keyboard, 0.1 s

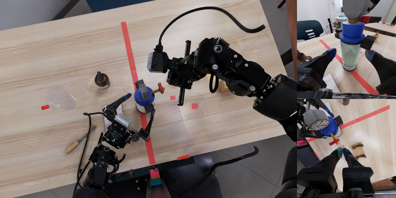R 63 603 186, -33 94 5, 15 0 99, 0. L -18 685 136, 56 5 83, 83 0 -56, 82. Camera 779, 1 98 21, 100 -1 0

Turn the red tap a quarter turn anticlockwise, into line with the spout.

R> w1 L> d2 w2 x1
